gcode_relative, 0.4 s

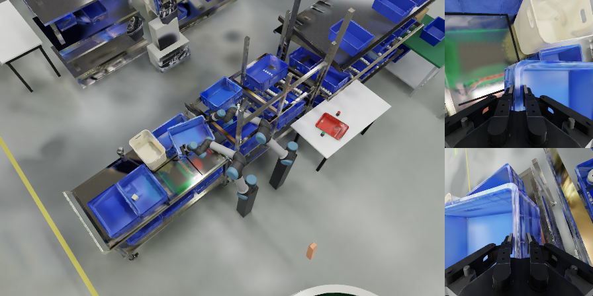R 766 261 868, 43 37 -82, -21 -84 -49, 22. L 642 658 878, 42 17 -89, 90 -24 37, 14. Camera -705 1328 3835, 34 -30 -89, -65 -76 1

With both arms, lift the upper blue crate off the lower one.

T1 G91 G1 X-7.3 Y7.8 Z0.4 A0.0 B0.0 C2.5 S0.0
T2 G91 G1 X-22.7 Y2.4 Z0.3 A0.2 B0.2 C2.1 S0.5
